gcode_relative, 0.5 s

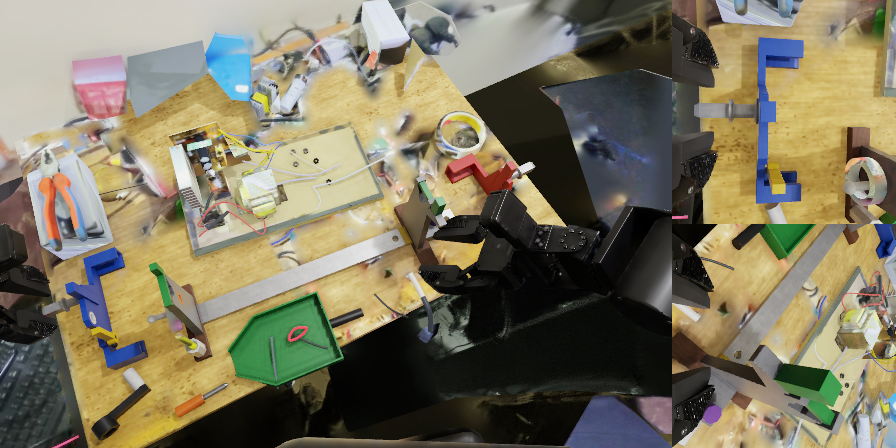R 400 -186 75, 44 57 -69, 79 -61 0, 55. L 435 422 82, 5 -25 -97, -98 -19 0, 41. Camera 157 24 823, 40 -9 -91, -21 -98 0

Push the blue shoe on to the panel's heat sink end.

T1 G91 G1 X-2.6 Y64.6 Z2.6 A-0.5 B0.4 C-10.1 S66.5
T2 G91 G1 X-0.2 Y-1.0 Z-7.4 A0.1 B0.1 C0.1 S0.0
